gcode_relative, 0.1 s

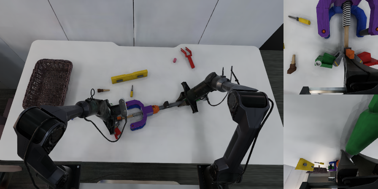R 339 -210 22, -11 51 -85, -97 -26 -2, 21. L 244 122 37, 6 -21 -98, -97 -25 0, 0. Camera -9 15 903, 41 -3 -91, -1 -100 3

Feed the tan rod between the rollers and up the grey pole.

T1 G91 G1 X0.0 Y0.0 Z0.0 A0.0 B0.0 C0.0 S0.0
T2 G91 G1 X0.3 Y-0.8 Z11.4 A-0.3 B-0.2 C0.1 S0.0
